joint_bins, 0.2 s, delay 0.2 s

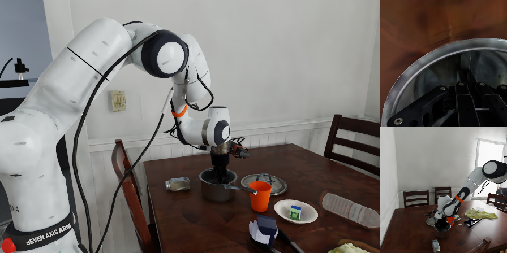R joints -27 44 24 -108 -32 148 -129, 634 -41 23, 6 -5 -100, -55 -84 1, 7. Camera -125 -592 527, 70 67 -24, 69 -73 -3

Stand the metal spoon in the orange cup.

125 115 133 126 134 115 130 1
